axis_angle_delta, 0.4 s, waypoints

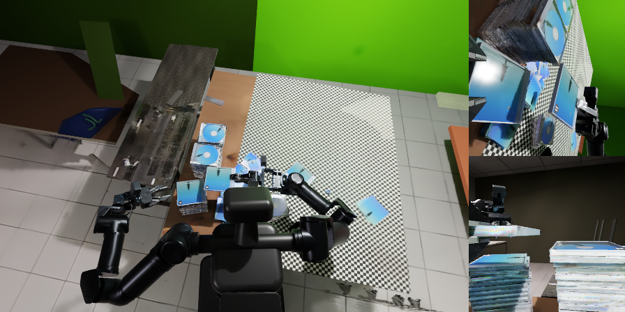R 349 39 229, 10 99 -4, -2 -4 -100, 10. L 285 358 219, 37 -83 -41, -91 -41 0, 39. Camera -170 34 1365, 49 0 -87, -2 -100 -1

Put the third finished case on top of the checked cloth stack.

right position: 1.8 -16.6 -0.9; rotation: -0.16 0.09 -0.98 17.6; gripper: 0.0
left rotation: -0.72 0.02 0.70 0.1; gripper: 4.0
